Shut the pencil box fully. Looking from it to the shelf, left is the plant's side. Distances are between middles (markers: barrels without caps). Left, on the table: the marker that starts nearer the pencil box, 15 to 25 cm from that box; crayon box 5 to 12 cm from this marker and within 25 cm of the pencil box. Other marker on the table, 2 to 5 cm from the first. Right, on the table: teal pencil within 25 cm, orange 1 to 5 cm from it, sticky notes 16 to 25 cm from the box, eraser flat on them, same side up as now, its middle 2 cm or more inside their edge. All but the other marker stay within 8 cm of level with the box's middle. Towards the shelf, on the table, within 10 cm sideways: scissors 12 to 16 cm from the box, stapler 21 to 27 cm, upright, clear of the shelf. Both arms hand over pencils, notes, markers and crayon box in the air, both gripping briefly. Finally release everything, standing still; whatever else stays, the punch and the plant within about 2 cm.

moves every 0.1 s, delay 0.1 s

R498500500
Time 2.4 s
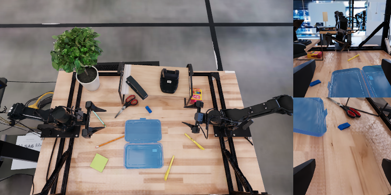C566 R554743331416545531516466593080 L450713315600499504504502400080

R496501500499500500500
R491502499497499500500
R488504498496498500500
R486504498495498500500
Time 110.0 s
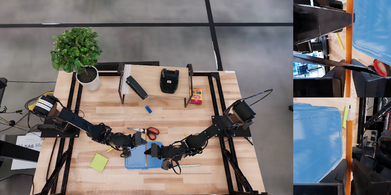C566 R501736276411545500455411499006 L501735290590544502456590500010

L500500500500500500519
hold
hold
hold
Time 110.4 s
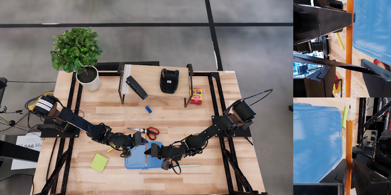C566 R501736276411545500455411499006 L501735291590544502456590500029

hold
L498499500
L496498500
R502501500 L492496501
R505500500 L490495500
R509501500500502499495 L488495500
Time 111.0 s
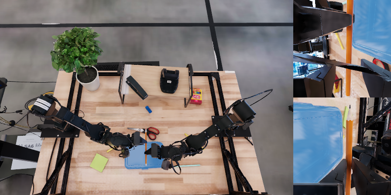C566 R502737276411546500454411499006 L499734290590544501456590501029

R511501500498503498495 L487496499499499501500
R512503500496506496495 L486499499497498502500
R513506500495508494495 L486502498495497503500
R513505499495509495495 L486504497495497503500
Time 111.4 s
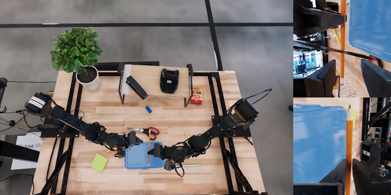C566 R506738276413549504451413504006 L494732290589545502455589497029

R513505499494509495495 L486505497494497503500
R513505499494509494495 L486505497494497503500
R513503499494509494495 L486506497494497503500
R514504498495509495495 L486505497494497503500
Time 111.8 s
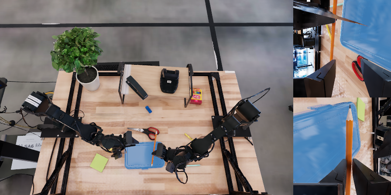C566 R511740275418557510445418517006 L488734289587549502452587488029

R513505499495509495495 L486506497493496504500
R513504498494508495495 L487506497494496504500
R513503498494508495495 L486506497494496504500
R514504498495508495495 L486505497494496503500
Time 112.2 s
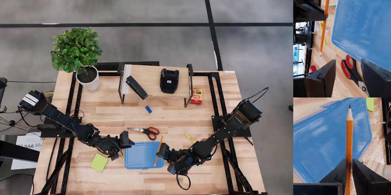C566 R517742275424563515442424530006 L483736287585553502448583478029

R513504499495508495495 L486505497493497503500
R513504499495508495495 L486505497493497503500
R514504499495508495495 L486505497494497504500
R514503498495508496495 L485506497494496504500
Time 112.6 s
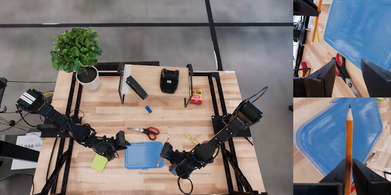C566 R522744274431570519441430541006 L478738286582557501446578469029

R513503499495508496495 L487505497494496503500
R513503499495508495495 L487506497494496503500
R514504499495508495495 L487505497494497503500
R514505498495508495495 L486505497494497503540
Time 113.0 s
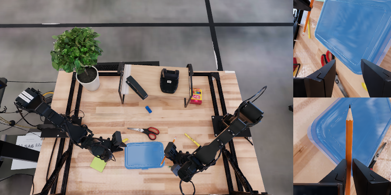C566 R528745274438575522442437552006 L472739285580561500445573459029

R514506498495508495495 L485506497494496504540
R513505498494508494495 L486506496493496504538
R514505498494509494495 L486506497493496504518
R513505499494509494495 L486505497494497503507
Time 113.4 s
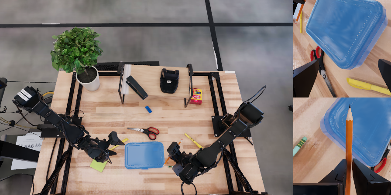C566 R533748273446581522444446563006 L467741284577564499444566450075

R513506499494510494495 L486505496494497503500
R513506498494510494495 L486505497494496503500
R513506498494510494495 L487505497494496504500
R513507497493510493495 L486505497494497504500
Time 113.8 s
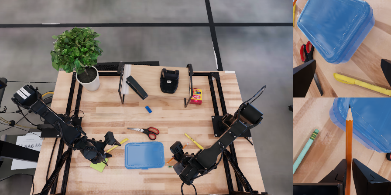C566 R538750273457587522450456574006 L461743282574567497444559442079

R513508497493511492495 L487505497494497503500
R512508497492512492495 L486506496493497503500
R512509498492513492495 L486505496493496503500
R510509498491514491495 L486505497494496504500
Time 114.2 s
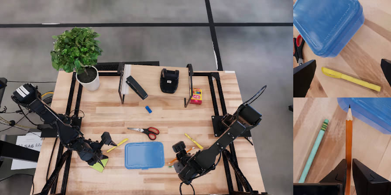C566 R543753272470593519458469585006 L456745281571570494444551435079

R509510497491515491495 L486505497494497504500
R508511497491515490495 L486506497494497504500
R507510497490516491495 L486506497494496503500
R506511497490515490495 L486506497494496503500
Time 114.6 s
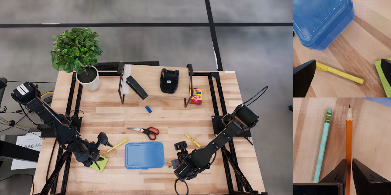C566 R547758271485598512474485595006 L451747280568573492445543428079

R504511498491515490495 L486505497494496503500
R502511498493511493495 L486505497493496504500
R501510498495508496495 L486505496493496504500
R501511498497505497495 L486505496494497503500
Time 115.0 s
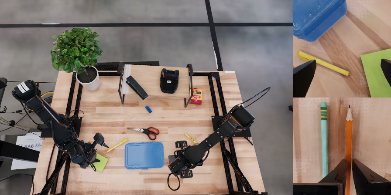C566 R548762271498600502491498600006 L445749278565575489448533422079

R500510499498503498495 L486505497494497503500
R500507500 L487505498494496504500
R500504500 L487505497494496504500
L487505497494497503500
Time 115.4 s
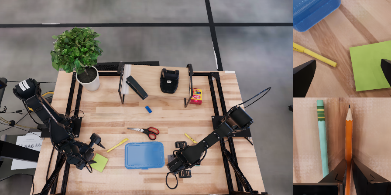C566 R549765271500600500495500600006 L440751277562577486451524416079

L488505497495497503500
R501501500 L491503498496498502500
R500501501500500500518 L492502498496498502500
R500500500500500500518 L492504499497498502500
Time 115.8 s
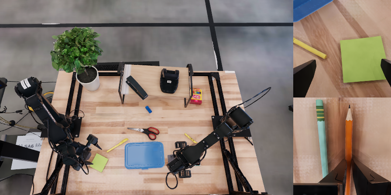C566 R549766271500600500495500600008 L435752276560578483453517413079

R499500500500500500515 L492504498497498502500
L494502498497499502500
L495501499497499501500
L494503499498499501500
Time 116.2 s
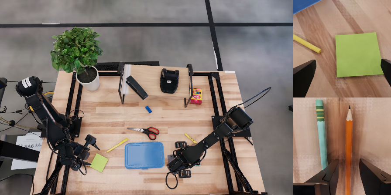C566 R549766271500600500495500600023 L433753275559579481455512412079

L494503499498498501500
L495502499498498501500
L496501499498499501500
L496501499498499501500
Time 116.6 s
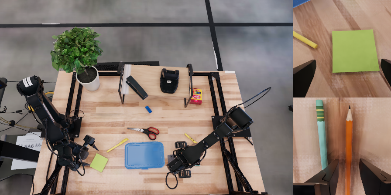C566 R549766271500600500495500600023 L431754275558579480456509410079

L496502499498499501500
L496501499498499501500
L496501499498499501500
L496502500
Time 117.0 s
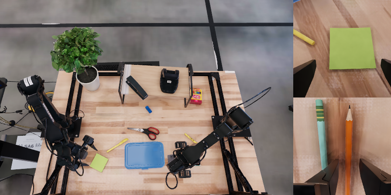C566 R549766271500600500495500600023 L429754274557579478458506410079

L496502499498499501500
L496501499
L497501500
L498501499498499501500
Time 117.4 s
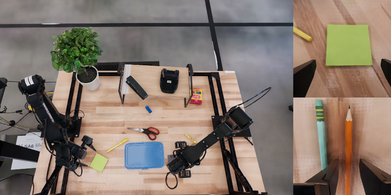C566 R549766271500600500495500600023 L428755274556579477458504409079

L497501500
L497501500498499501500
L498501499
hold
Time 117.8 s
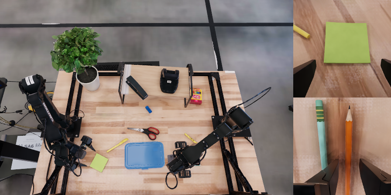C566 R549766271500600500495500600023 L427755274556579476459501409079

hold
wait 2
R500498500 L501501499502500499500
R501496500 L502502498504500498500
R500491500 L505504496507501497500
